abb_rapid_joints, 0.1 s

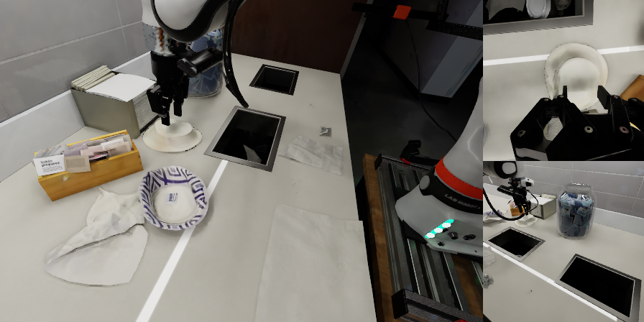R joints 3 32 2 -93 2 128 3, 691 61 67, 2 5 -100, 2 100 5, 54. Camera 368 510 402, 19 -73 -66, -94 -34 10
MoveAbsJ [2.6,32.2,2.2,-93.1,1.9,127.9,3.5], vmax, fine, tool0;
g_MoveTo 54.2;

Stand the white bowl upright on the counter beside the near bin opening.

MoveAbsJ [2.7,23.3,0.9,-108.5,8.1,138.1,15.2], vmax, fine, tool0;
g_MoveTo 40.5;
